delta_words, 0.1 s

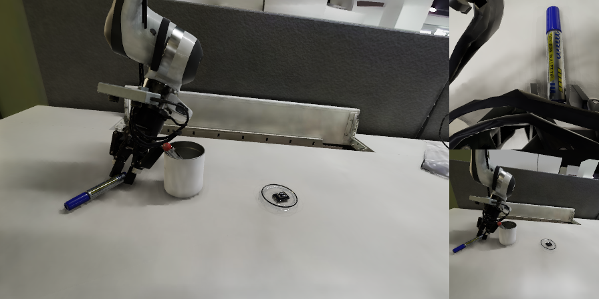R -193 296 406, -26 78 -57, -88 5 48, 40. Camera 311, 5 45 89, 99 -11 0

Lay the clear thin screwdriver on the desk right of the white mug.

R right 0 tipaway 0 open 1
